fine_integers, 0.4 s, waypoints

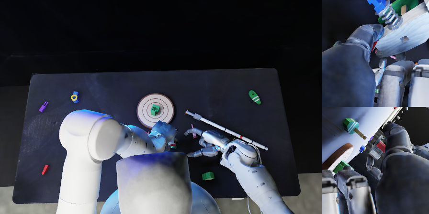R 349 -123 57, -12 81 -57, -99 -6 13, 78, tips -58 -51 203, -57 -144 203, -26 -75 100, -5 -78 94, 13 -85 83. L 362 -36 82, -2 -4 -100, 97 -22 -1, 32, tips -44 77 196, -46 121 199, -25 76 99, -4 79 94, 15 84 84. Camera 67 -8 1231, 36 0 -93, -1 -100 -1
34871,-12287,5741,-16856,16909,10011,7804,-5777,-5060,20283,-5747,-14387,20254,-2567,-7545,10003,-466,-7803,9377,1343,-8481,8338,36153,-3553,8164,24425,19455,-543,3223,-4356,7685,19605,-4578,12106,19852,-2455,7649,9945,-435,7858,9414,1483,8423,8404

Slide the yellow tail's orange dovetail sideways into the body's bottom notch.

34678,-12394,5342,-17007,16886,9962,8000,-5752,-5127,20291,-5747,-14386,20254,-2565,-7541,10007,-466,-7803,9377,1340,-8485,8335,36114,-3545,7527,24560,19276,-102,0,-4368,7660,19613,-4548,12022,19834,-2456,7652,9942,-435,7858,9414,1483,8423,8404
